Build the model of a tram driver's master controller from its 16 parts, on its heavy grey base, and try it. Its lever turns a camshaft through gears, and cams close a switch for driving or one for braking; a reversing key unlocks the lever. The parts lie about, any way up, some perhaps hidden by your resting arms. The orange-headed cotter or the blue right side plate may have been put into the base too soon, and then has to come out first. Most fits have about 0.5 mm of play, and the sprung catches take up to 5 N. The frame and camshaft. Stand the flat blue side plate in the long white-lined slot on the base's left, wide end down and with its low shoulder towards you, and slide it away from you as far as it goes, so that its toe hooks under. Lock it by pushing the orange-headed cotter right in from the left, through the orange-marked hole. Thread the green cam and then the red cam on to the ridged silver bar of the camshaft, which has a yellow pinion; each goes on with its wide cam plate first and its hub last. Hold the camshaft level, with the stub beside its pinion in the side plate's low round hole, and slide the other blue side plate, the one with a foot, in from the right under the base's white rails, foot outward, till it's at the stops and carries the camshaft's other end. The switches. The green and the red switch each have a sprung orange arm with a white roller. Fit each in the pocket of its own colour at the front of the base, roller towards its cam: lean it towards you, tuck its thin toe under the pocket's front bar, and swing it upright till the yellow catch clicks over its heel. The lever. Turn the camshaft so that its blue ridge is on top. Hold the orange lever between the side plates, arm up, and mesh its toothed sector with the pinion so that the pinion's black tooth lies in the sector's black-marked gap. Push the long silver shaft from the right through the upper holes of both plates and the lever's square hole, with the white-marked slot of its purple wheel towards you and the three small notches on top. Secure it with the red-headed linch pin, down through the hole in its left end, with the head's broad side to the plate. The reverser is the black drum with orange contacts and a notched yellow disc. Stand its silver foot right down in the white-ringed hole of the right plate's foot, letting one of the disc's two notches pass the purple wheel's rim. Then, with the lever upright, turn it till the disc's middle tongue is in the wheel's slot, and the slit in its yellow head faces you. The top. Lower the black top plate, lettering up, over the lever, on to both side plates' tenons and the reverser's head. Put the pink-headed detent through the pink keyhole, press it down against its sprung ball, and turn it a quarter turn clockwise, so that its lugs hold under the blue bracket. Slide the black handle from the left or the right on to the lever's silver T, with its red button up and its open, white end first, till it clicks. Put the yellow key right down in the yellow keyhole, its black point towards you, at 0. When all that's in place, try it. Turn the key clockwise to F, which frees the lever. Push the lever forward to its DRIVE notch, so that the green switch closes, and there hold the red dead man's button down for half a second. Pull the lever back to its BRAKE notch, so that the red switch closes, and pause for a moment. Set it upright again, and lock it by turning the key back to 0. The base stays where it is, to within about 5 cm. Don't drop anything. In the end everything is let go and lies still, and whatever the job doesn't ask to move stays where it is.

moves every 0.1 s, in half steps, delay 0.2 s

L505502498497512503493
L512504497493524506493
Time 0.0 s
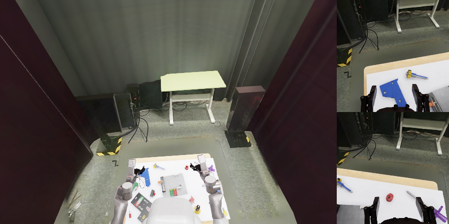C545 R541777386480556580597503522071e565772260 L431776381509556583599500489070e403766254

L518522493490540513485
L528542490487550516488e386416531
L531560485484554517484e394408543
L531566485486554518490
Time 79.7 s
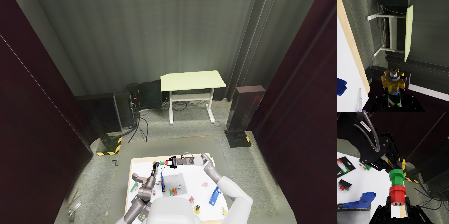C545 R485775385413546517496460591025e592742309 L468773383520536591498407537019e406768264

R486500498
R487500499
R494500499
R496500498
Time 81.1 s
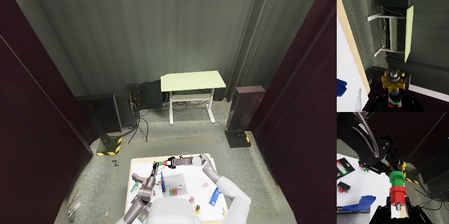C545 R483775385413546517496460591026e591743310 L468773384519536591499407537019e406768264

hold
hold
R517492501 L491492492
R530486500501500498500 L481482483
R545480496 L499500471
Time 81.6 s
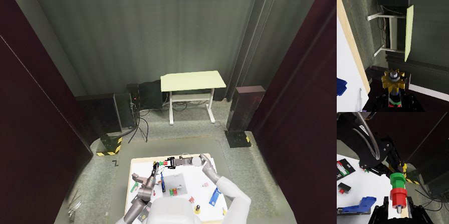C545 R482774384413546516496460592035e592743310 L468773383520536591499407537019e406768263

R553474493 L526522465
R558482497498504495500 L562558457490498498490
R560494498494504489500 L578580456481496498490
R562530507490506478500 L582596457475494498490
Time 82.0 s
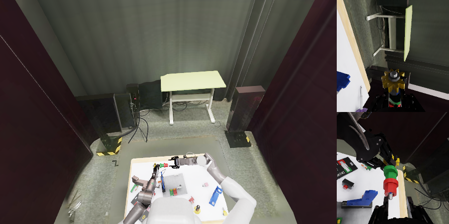C545 R491770383413547516496460592036e597740307 L470773378519536591498407537019e407768260

R564562519486510472500 L578600462475492498490e581522489
R562592518483512469500 L569606467473492497490e580518487
R558604517482512466500 L561614465469492495490
R554608511480512465500 L541620472471492496490
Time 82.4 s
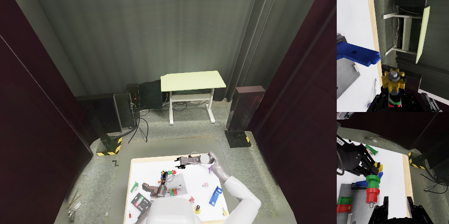C545 R503778384422561516495469595036e600737307 L486791371516549586495414550019e420772259

R550606506479510467500 L528626475473492497490
R550608500481510468500e471516516 L500628480478492499490
R549610497481512468500e469518517 L480624485480492500490
R543610491480512472500 L467598490486494503490
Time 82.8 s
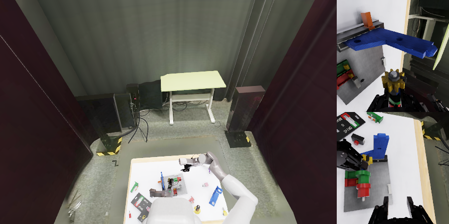C545 R514800386441580512497483598036e596737310 L494814366514563576490424565019e431774258

R542610488480510472500 L469568495493496501490e485500504
R527584492485508478500 L479536498e481500509
R513564495491506485500 L486516498
R504532500497504492500 L496502500
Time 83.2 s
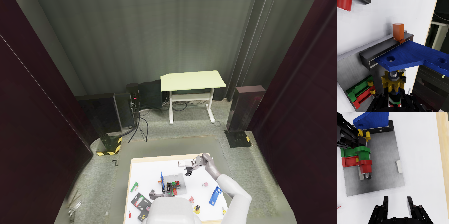C545 R523822384458591504502496600036e590740313 L490831364512569571487430570019e432774257

R504512502 L496502500
L496502500
L496502500
hold
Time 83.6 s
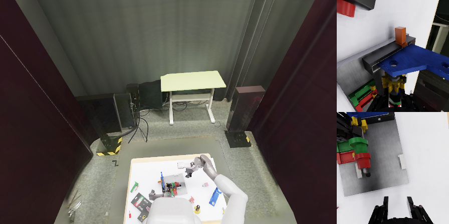C545 R524827384463593503504499600036e587742314 L490831364512569571488430570019e430774258

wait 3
L494500499
L487500499
L487500499
L489500495
L489500495e481498505
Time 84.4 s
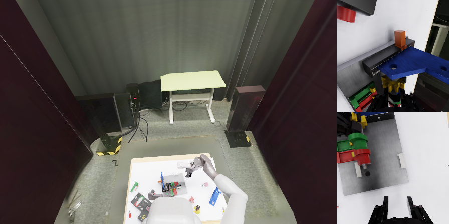C545 R524828384463593503504498600036e587742315 L488831364511569571488430570019e429774258

L488500497497500501490e481498509
L494498499
hold
hold
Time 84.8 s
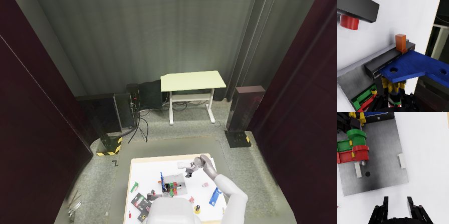C545 R524828384463593503504498600036e587742314 L486832363511570571488430571019e427773258

hold
R500488491502510501500
R498476484506522502500
R506468461508538506500
R516466444509550508500
